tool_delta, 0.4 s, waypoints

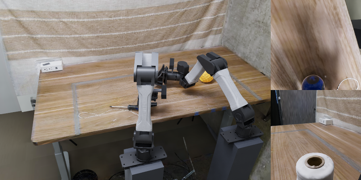R 107 797 1267, -99 0 15, 15 -1 99, 47. L 27 816 1012, 9 100 -2, -12 -1 -99, 56. Camera 832, 0 57 82, 100 0 0

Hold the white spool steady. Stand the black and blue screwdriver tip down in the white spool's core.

R498499500500499501494 L500499500500500500498
